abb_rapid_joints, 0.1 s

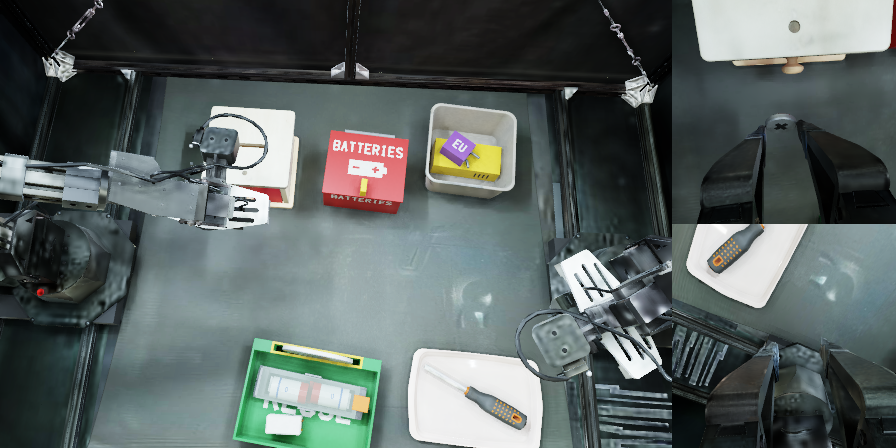R joints 29 -38 37 0 83 2, -88 -302 224, -7 12 -99, 88 47 0, 31. L joints 4 -9 33 19 64 -93, 84 189 126, 29 0 -96, -3 -100 -1, 23. Camera -182 12 923, 30 0 -95, 4 -100 1
T_ROB_R: MoveAbsJ [29.5,-37.8,36.8,-0.4,82.9,2.3], vmax, fine, tool0;
T_ROB_R: g_MoveTo 30.6;
T_ROB_L: MoveAbsJ [4.4,-8.7,33.4,19.3,63.6,-93.1], vmax, fine, tool0;
T_ROB_L: g_MoveTo 22.5;

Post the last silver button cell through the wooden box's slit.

T_ROB_R: g_MoveTo 32.2;
T_ROB_L: MoveAbsJ [7.9,-8.0,31.2,25.1,63.6,-92.7], vmax, fine, tool0;
T_ROB_L: g_MoveTo 11.8;
